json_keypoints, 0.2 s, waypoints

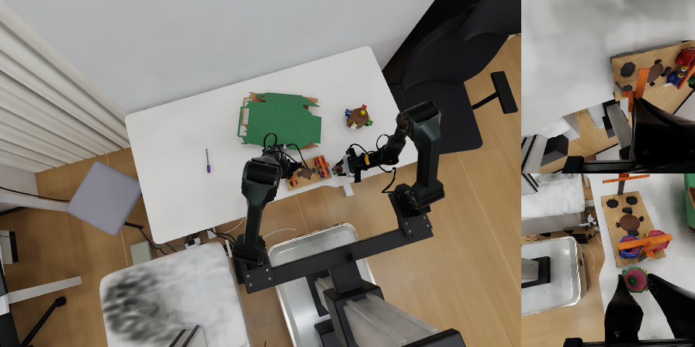R 199 -151 60, 10 59 -80, 99 -16 0, 40. L 232 70 87, -27 -27 -93, -8 -95 30, 0. Camera 42 257 1255, 20 -6 -98, -29 -96 0
{"right": {"points": [187.6, -221.9, 155.5, 169.8, -145.9, 59.5, 228.8, -155.3, 59.7]}, "left": {"points": [263.7, 102.6, 198.4, 230.9, 60.7, 90.3, 232.5, 79.7, 84.3]}}

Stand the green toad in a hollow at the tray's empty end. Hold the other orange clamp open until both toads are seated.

{"right": {"points": [184.4, -224.0, 158.9, 168.7, -149.8, 62.2, 220.6, -158.3, 61.6]}, "left": {"points": [262.5, 132.1, 193.3, 231.5, 70.0, 94.9, 233.7, 87.5, 85.3]}}
